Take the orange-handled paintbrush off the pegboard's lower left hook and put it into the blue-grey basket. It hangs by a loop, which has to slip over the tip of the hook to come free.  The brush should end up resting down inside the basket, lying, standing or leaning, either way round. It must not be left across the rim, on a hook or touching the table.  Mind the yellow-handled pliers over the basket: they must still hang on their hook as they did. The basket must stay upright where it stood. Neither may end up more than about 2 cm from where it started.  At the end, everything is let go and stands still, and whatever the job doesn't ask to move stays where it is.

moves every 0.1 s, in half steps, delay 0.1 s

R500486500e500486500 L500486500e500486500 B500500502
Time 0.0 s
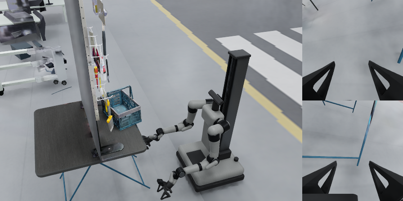C534 R470948711423563490469477592089e587898737 L515953578434566464472523593090e623899624

R501474496e501472498 L498470499e498472499
R502462494e501462498 L498458499e497460501
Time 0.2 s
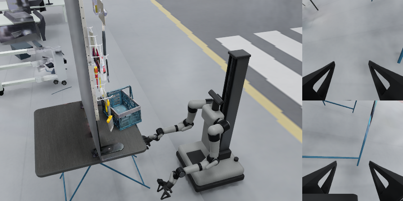C534 R470947711423563490469477592089e587897737 L515951578434566464472523593090e624897624

R501458496e501458498 L498454499e497456501
R501458498e501458498 L496454499e498456499
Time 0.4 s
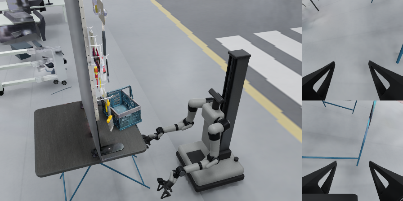C534 R470943711423563490469477592089e587893737 L515948578434566464472523593090e624894624

R501458498e501458498 L496454499e498456499
R501458496e501456498 L498454499e498456499
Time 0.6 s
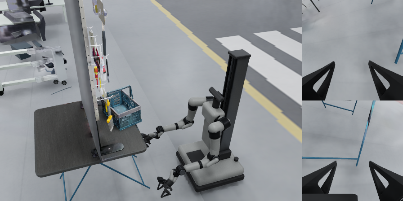C534 R470940711423563490469477592089e587890737 L515944578434566464472523593090e624890624

R501458496e501456498 L498454499e498456499
R501458496e500456500 L498456499e498456499
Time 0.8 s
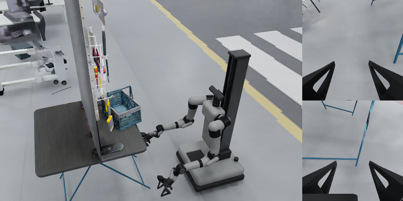C534 R470936711423563490469477592089e587886737 L515941578434566464472523593090e624887624

R501458496e500456500 L498456499e497456501
R501456498e501456498 L498456499e497456501
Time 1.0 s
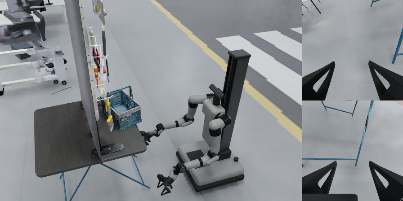C534 R470933711423563490469477592089e587883737 L515937578434566464472523593090e624883624

R501456498e501456498 L497454501e498456499
R501456496e501458498 L498454499e498456499
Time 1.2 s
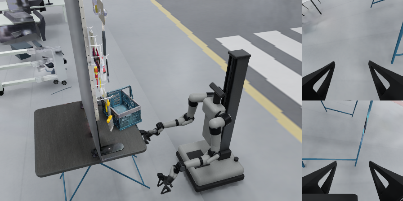C534 R470929711423563490469477592089e587879737 L515934578434566464472523593090e624880624

R501458496e501458498 L498454499e498456499
R501458496e501458498 L498456499e498456499
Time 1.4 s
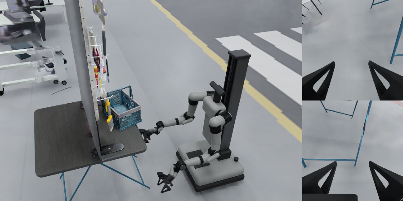C534 R470926711423563490469477592089e587876737 L515930578434566464472523593090e624876624

R501458498e501456498 L498456499e497456501
R501458498e501456498 L498454499e497456501
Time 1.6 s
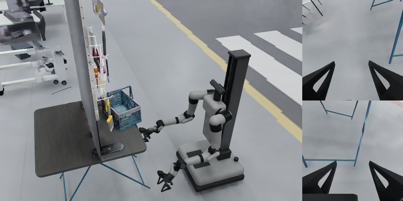C534 R470922711423563490469477592089e587872737 L515927578434566464472523593090e624873624

R501458496e501456498 L498454499e498456499
R501456496e500458500 L498454499e498456499
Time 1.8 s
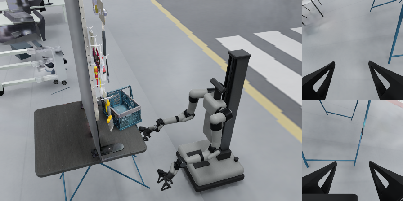C534 R470919711423563490469477592089e587869737 L515923578434566464472523593090e624869624

R501458498e500458500 L498454499e498456499
R501458498e501458498 L498454499e498456499
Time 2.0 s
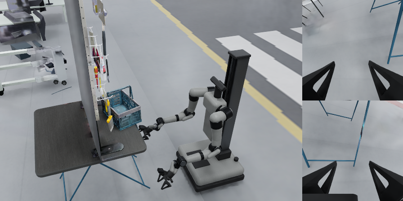C534 R470915711423563490469477592089e587865737 L515920578434566464472523593090e624866624

R501456496e501456498 L496454499e498456499
R501458496e501456498 L496452501e497456501
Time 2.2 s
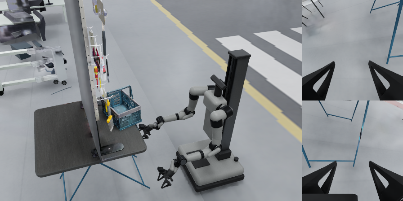C534 R470912711423563490469477592089e587862737 L515916578434566464472523593090e624862624

R501458496e501456498 L497454501e497456501
R501458496e501456498 L498456499e498456499
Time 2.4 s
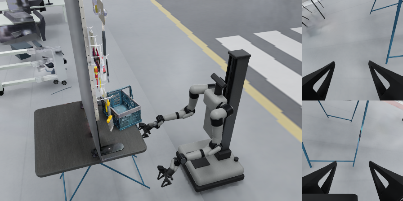C534 R470908711423563490469477592089e587858737 L515913578434566464472523593090e624859624

R501456498e501458498 L499454497e498456499
R501456498e501458498 L498454499e498456499
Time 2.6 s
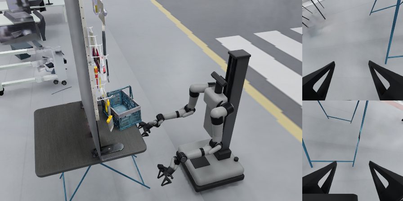C534 R470905711423563490469477592089e587855737 L515909578434566464472523593090e624855624

R501458496e500456500 L498454499e498456499
R501458496e500456500 L496454499e498456499
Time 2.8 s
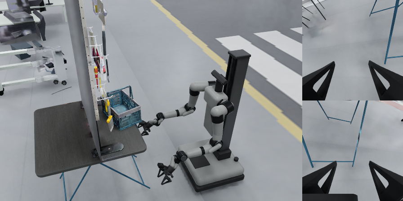C534 R470901711423563490469477592089e587851737 L515906578434566464472523593090e624852624

R501458498e501456498 L497454501e497456501
R501456496e501456498 L498454499e497456501
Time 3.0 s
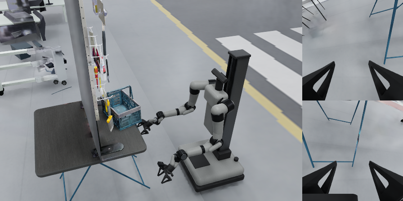C534 R470898711423563490469477592089e587848737 L515902578434566464472523593090e624848624

R501456496e501458498 L498454499e498456499
R501458498e501458498 L498454499e498456499
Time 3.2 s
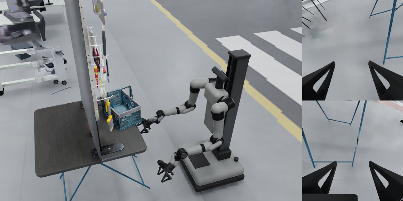C534 R470894711423563490469477592089e587844737 L515899578434566464472523593090e624845624

R501458496e501458498 L496454499e498456499
R501458496e501456498 L496454499e498456499
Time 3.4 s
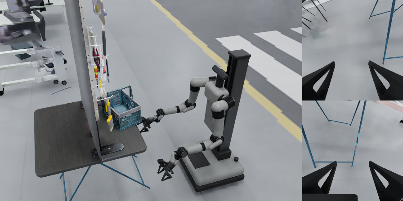C534 R470891711423563490469477592089e587841737 L515895578434566464472523593090e624841624

R501458498e501456498 L498454499e498456499
R501458496e501456498 L498454499e497456501
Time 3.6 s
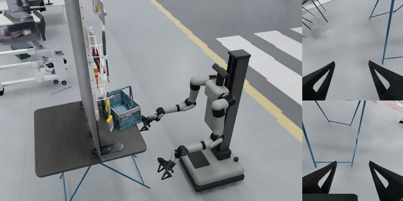C534 R470887711423563490469477592089e587837737 L515892578434566464472523593090e624838624

R501458496e501456498 L498454499e497456501
R501456498e500456500 L498456499e498456499
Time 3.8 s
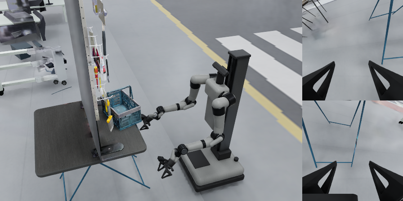C534 R470884711423563490469477592089e587834737 L515888578434566464472523593090e624834624

R501456496e500458500 L498456499e498456499
R501456496e501458498 L498454499e498456499
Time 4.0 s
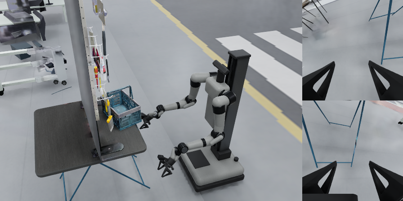C534 R470880711423563490469477592089e587830737 L515885578434566464472523593090e624831624

R501458498e501458498 L498454499e498456499
R501456496e501456498 L498456499e498456499
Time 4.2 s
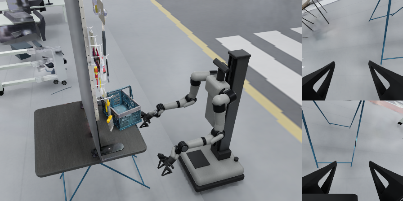C534 R470877711423563490469477592089e587827737 L515881578434566464472523593090e624827624

R501458496e501456498 L497454501e497456501
R501456496e501456498 L497454501e497456501
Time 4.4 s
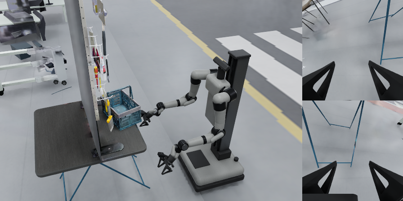C534 R470873711423563490469477592089e587823737 L515878578434566464472523593090e624824624

R501458496e501456498 L498454499e498456499
R501458498e501458498 L498454499e498456499
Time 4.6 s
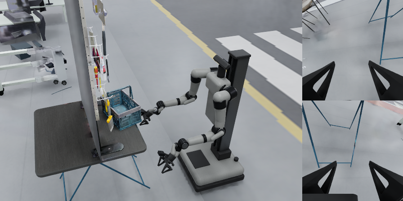C534 R470870711423563490469477592089e587820737 L515874578434566464472523593090e624820624

R501458498e501458498 L498454499e498456499
R501458496e500458500 L496454499e498456499
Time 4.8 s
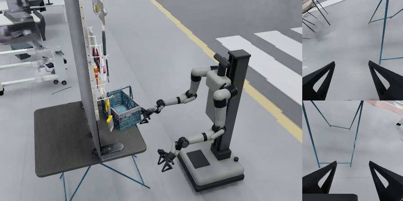C534 R470866711423563490469477592089e587816737 L515871578434566464472523593090e624817624

R501458496e500456500 L496454499e497456501
R501458498e501456498 L497454501e497456501
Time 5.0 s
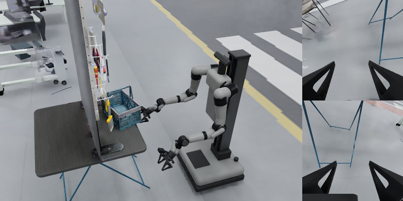C534 R470863711423563490469477592089e587813737 L515867578434566464472523593090e624813624

R501456498e501456498 L498454499e498456499
R501456496e501458498 L498454499e498456499
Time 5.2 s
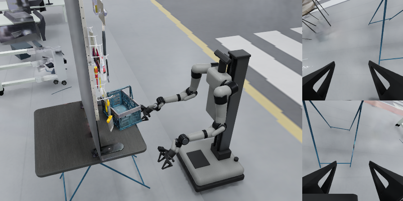C534 R470859711423563490469477592089e587809737 L515864578434566464472523593090e624810624

R501458496e501458498 L498454499e498456499
R501458496e501456498 L498454499e498456499
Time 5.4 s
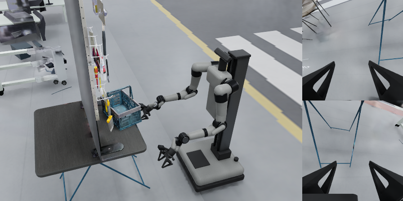C534 R470856711423563490469477592089e587806737 L515860578434566464472523593090e624806624

R501466496e501466498 L496462499e497464501
R501480496e501480498 L496476499e497480501
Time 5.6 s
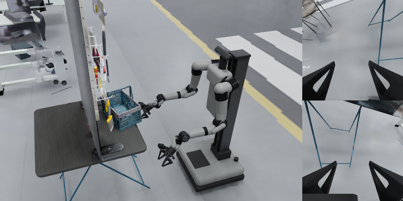C534 R470852711423563490469477592089e587803737 L515857578433565464472523593090e624804624

R501492498e501490498 L497490501e497490501
Re501494498 Le497492501
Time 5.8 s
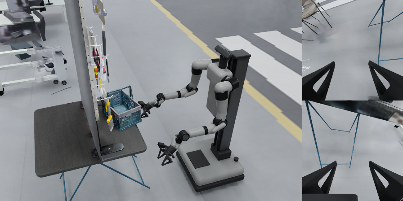C534 R470851711423562489469477592089e587802737 L515856578433565464472523593090e624803624

Re501494498 Le497494501
Re501494498 Le497494501
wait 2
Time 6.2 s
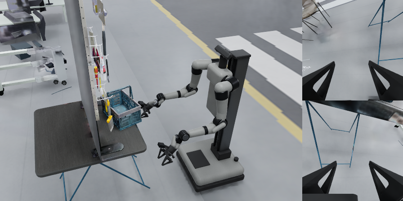C534 R470851711423563489469478592089e587802737 L515856578433565464472523593090e624803624

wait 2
R510476488497498501500
R519452479495498503500
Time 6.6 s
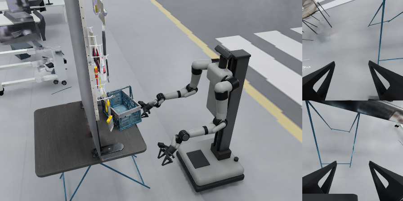C534 R470850710423563489469478593089e587803738 L515856578434565464472523593090e624803624

R532416464491496508495
R549404457489496507495
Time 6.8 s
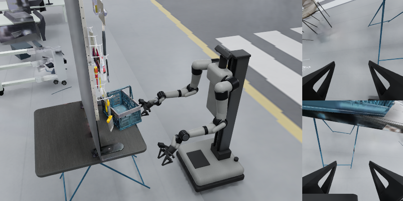C534 R473840707421560486469480593087e590804739 L515856578434566464472523593090e624803624

R555396452489494509494e547518492
R552394454489496509500e539516483
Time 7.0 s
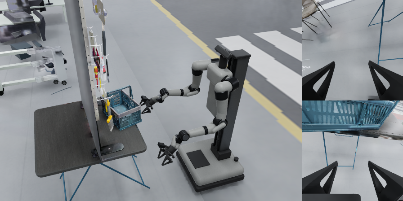C534 R478829703419556482467482593083e594805739 L515856578434566464472522593090e624803624

R554394450487496507494
R551388445485494508500
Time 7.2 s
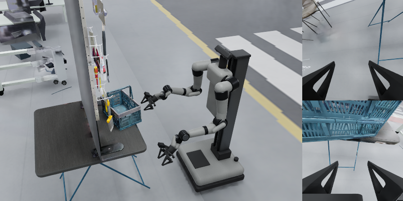C534 R484818697419554478466485593079e597806738 L515856578434566464472522593090e624803624

R546384447486496510494
R544388447487496508500
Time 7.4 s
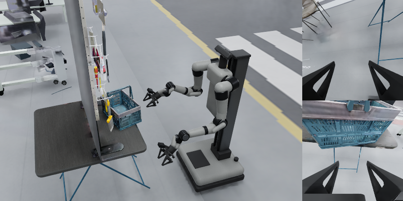C534 R488806692417550475465488593075e598807736 L515856578434566464472522593090e624803624

R535388436485494508494
R523382434486496510500e465488453
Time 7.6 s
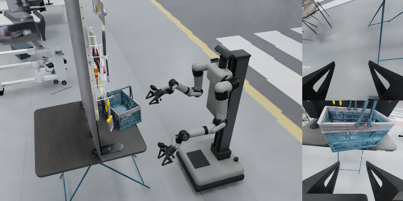C534 R493798686417548471463492592070e596807733 L515856578434566464472522593090e624803624

R510376421486496512494e452482434
R503378419486496510500
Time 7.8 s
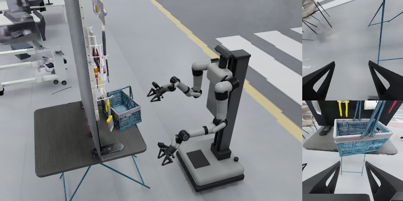C534 R495786678416544466460495592066e592806727 L515856578434566464472522593090e624803624

R489382415488498511495
R480386412488498511500
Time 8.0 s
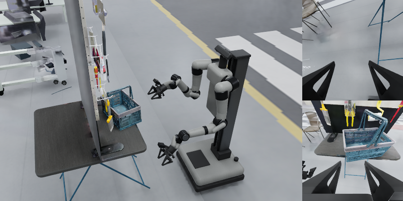C534 R495775669416539464459498591063e587803719 L515856578434566464472522593090e624803624

R477394409489498509495
R475394408489498507500e462442396
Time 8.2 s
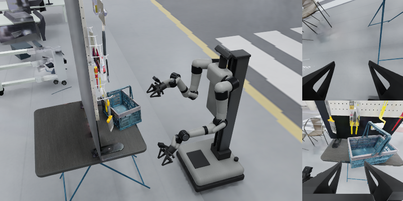C534 R492765660415536461458500591060e582798710 L515856578434566464472522593090e624803624

R474394404489498507495e469434394
R478392398487494508500
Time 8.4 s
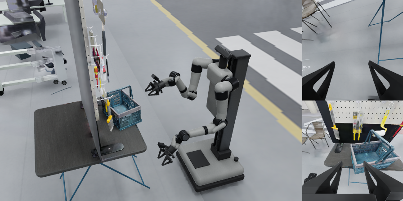C534 R490757650415534460458502591056e578792700 L515856578434566464472522593090e624803624

R481404414489496509500
R480412431491500510500
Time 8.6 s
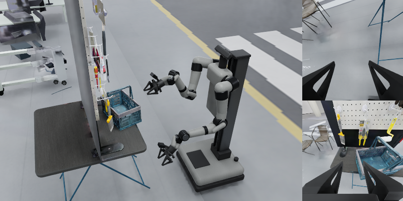C534 R488748641415531457456504590054e576786693 L515856578434566464472522593090e624803624

R485434449494500506500e499452443
R491448463494500505500e507462452
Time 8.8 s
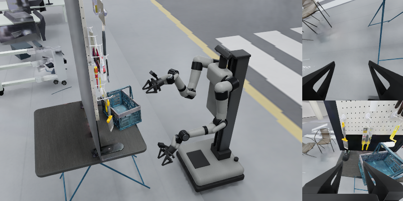C534 R486742636414528457457503590054e575781688 L515856578434566464472522593090e624803624

R499470477495498503500
R499488489
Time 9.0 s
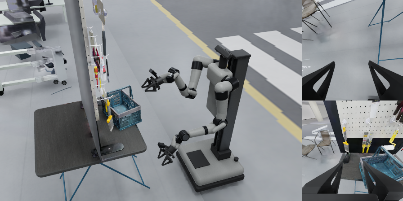C534 R486739633415527456456506589054e575779685 L515856578434566464472522593090e624803624

R498492499
R498496499
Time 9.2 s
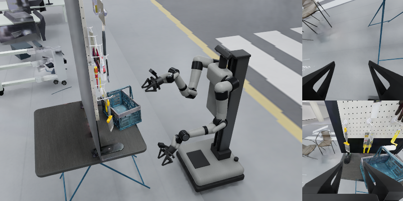C534 R486739633415527456456506589054e575779684 L515856578434566464472522593090e624803624

R498494499
R498494499
hold
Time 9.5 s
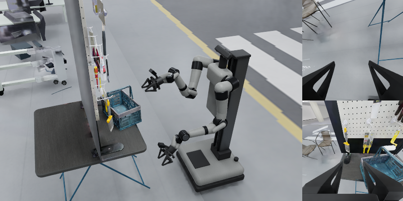C534 R486739633414527456456506589054e575779684 L515856578434566464472522593090e624803624

hold
B504502500
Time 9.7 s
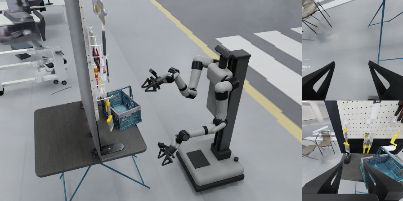C534 R486739633414527456456505590054e575779684 L515856578434566464472522593090e623803623

B508505500
B512508500
B516510500
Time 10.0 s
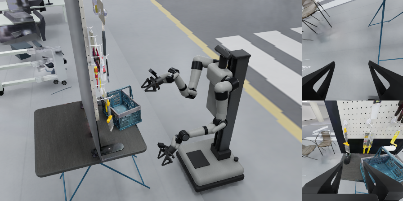C534 R485739632414526456456505590054e574779683 L514856577434566464472522593090e623803623

B517510500
B517510500
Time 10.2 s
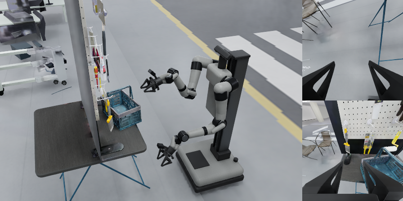C534 R483739630414526456456505590054e573779682 L513856575434566464472522593090e621803621

B517510500
B516511500
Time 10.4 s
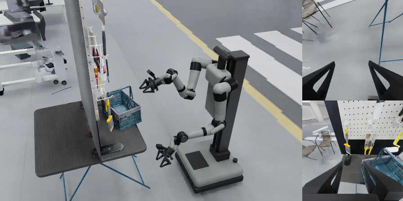C534 R481739629414526456456505590054e571779680 L511856573434566464472522593090e620803619

B516511500
B516511500
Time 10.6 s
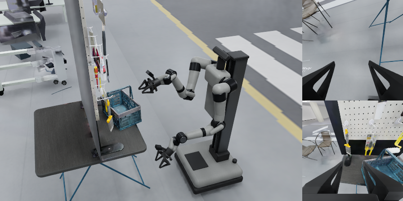C534 R480739627414526456456505590054e570779678 L510856571434566464472522593090e618803617

B516511500
B517511500
